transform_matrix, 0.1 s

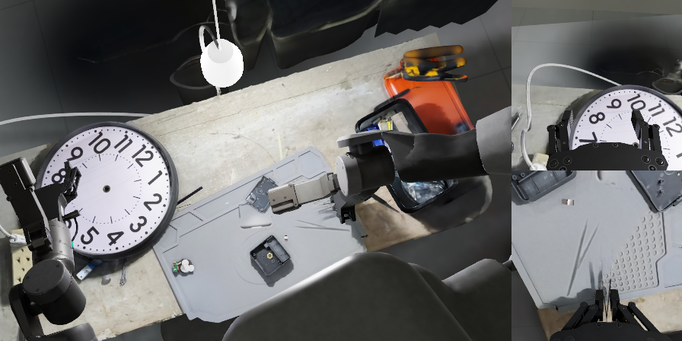R 219 -189 27, 1 6 -100, 97 -24 0, 9. L 467 238 151, 80 -9 -60, -12 -99 0, 72. Camera 106 35 1243, 19 -10 -98, -46 -89 0
right matrix: 0.239 0.971 0.014 0.219 0.969 -0.239 0.057 -0.189 0.059 0.000 -0.998 0.027; gripper: 0.009
left matrix: 0.594 -0.117 0.796 0.467 -0.071 -0.993 -0.092 0.238 0.801 -0.002 -0.599 0.151; gripper: 0.072

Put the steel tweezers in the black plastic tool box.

right matrix: 0.332 0.943 0.020 0.222 0.941 -0.333 0.062 -0.203 0.065 -0.002 -0.998 0.064; gripper: 0.001
